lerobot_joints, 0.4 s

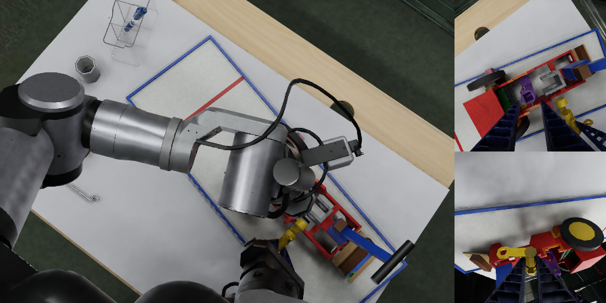R joints -60 -28 100 -112 -8 79 -136, 284 -10 89, 45 16 -88, 18 95 26, 16. L joints -50 33 -57 -99 39 74 55, 386 23 135, 30 -23 -93, -58 -82 2, 33. Camera 146 -2 1197, 19 14 -97, 59 -81 0
{"right_j1.pos": -59.9, "right_j2.pos": -27.9, "right_j3.pos": 100.5, "right_j4.pos": -112.4, "right_j5.pos": -8.2, "right_j6.pos": 78.6, "right_j7.pos": -135.8, "right_grip.pos": 16, "left_j1.pos": -50.2, "left_j2.pos": 32.6, "left_j3.pos": -57.4, "left_j4.pos": -98.6, "left_j5.pos": 39.4, "left_j6.pos": 73.9, "left_j7.pos": 55.3, "left_grip.pos": 32}

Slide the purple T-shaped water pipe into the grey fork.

{"right_j1.pos": -59.9, "right_j2.pos": -27.9, "right_j3.pos": 100.5, "right_j4.pos": -112.4, "right_j5.pos": -8.2, "right_j6.pos": 78.6, "right_j7.pos": -135.8, "right_grip.pos": 0, "left_j1.pos": -54.4, "left_j2.pos": 25.5, "left_j3.pos": -56.8, "left_j4.pos": -85.4, "left_j5.pos": 43.5, "left_j6.pos": 79.1, "left_j7.pos": 53.2, "left_grip.pos": 32}
